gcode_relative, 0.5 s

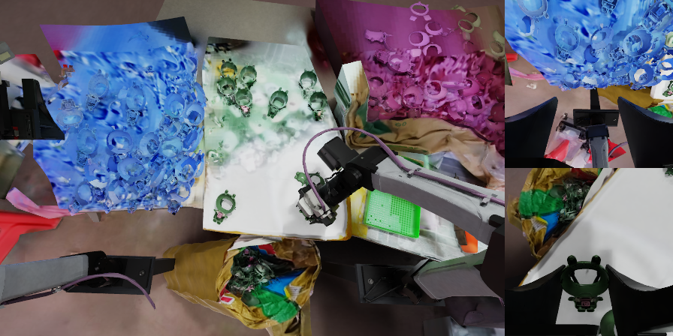R 172 -137 63, -48 62 -62, 79 61 -1, 57. L 276 448 311, 44 1 -90, 2 -100 0, 87. Camera 74 11 705, 34 1 -94, 3 -100 0

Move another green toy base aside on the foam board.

T1 G91 G1 X-0.1 Y-0.1 Z-0.3 A-0.2 B-0.1 C0.0 S42.1
